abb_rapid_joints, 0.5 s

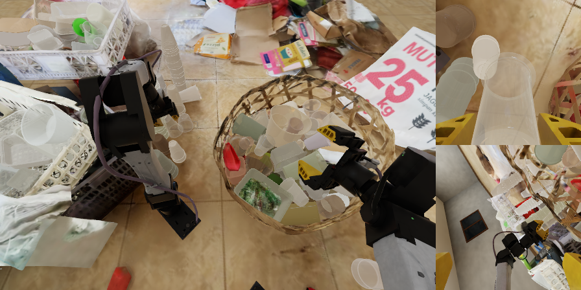R joints 14 79 61 -16 -52 90, 327 -4 460, 30 89 -33, -54 -13 -83, 87. L joints 56 98 71 -62 11 -7, 195 460 283, 18 -8 -98, 88 -44 19, 47. Camera 0 0 860, 37 36 -86, 70 -72 0
T_ROB_R: MoveAbsJ [13.5,79.4,61.4,-15.8,-52.0,89.7], vmax, fine, tool0;
T_ROB_R: g_MoveTo 87.0;
T_ROB_L: MoveAbsJ [56.4,97.7,70.6,-61.5,11.3,-6.8], vmax, fine, tool0;
T_ROB_L: g_MoveTo 46.8;

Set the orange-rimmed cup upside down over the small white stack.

T_ROB_R: MoveAbsJ [-12.3,75.7,62.8,-41.9,-67.3,64.1], vmax, fine, tool0;
T_ROB_R: g_MoveTo 87.9;
T_ROB_L: MoveAbsJ [53.3,100.3,67.1,-58.0,0.8,-3.8], vmax, fine, tool0;
T_ROB_L: g_MoveTo 42.3;
